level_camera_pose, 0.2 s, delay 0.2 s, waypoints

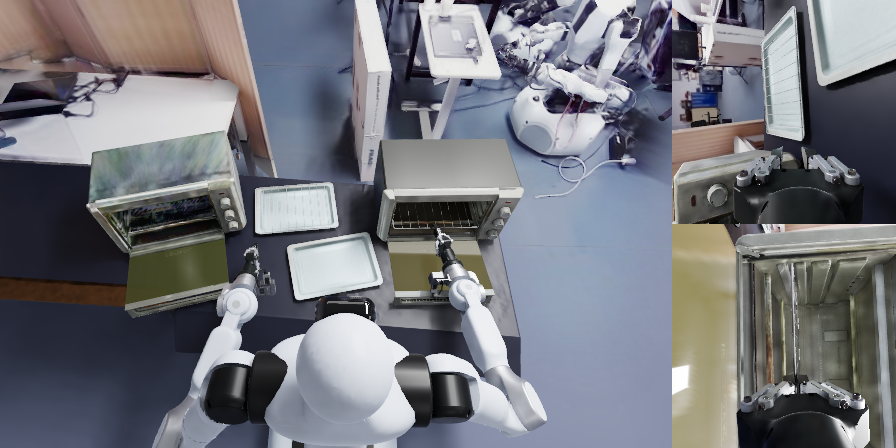R 382 1212 755, -17 12 98, -1 -99 12, 4. L -246 1190 641, -1 50 87, 1 87 -50, 27. Camera 1312, 2 85 53, 100 -2 0
R596803439483512598499401512004 L438798410499550587501587450027

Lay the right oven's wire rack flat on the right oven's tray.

R595803437483513598499401513000 L438798411499549587501587451027
